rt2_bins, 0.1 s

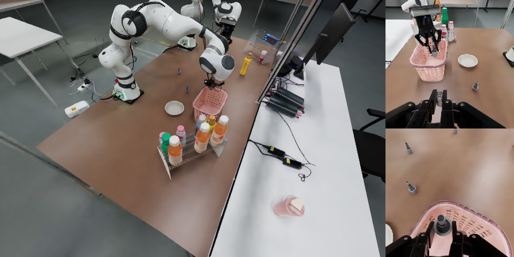R 609 -314 224, -30 47 -83, 85 52 -1, 32. L 531 -5 343, 5 -82 -58, -100 -6 0, 13. Camera 844 -1156 876, -22 55 -81, 88 46 7

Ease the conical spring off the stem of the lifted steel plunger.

0 128 128 112 129 127 128 255 128 128 128 128 128 128 254
